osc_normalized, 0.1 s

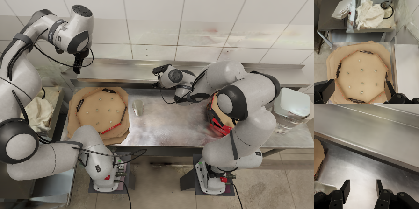R 506 10 282, 45 19 -87, 37 -93 -1, 50. L 428 442 542, 3 37 -93, 100 -3 2, 88. Camera -179 39 1284, 47 -1 -88, 2 -100 2

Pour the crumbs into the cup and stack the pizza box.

[0.007, 0.072, -0.033, 0.001, 0.000, 0.011, -0.15, -0.016, 0.056, 0.056, -0.027, 0.004, -0.001, -0.99]
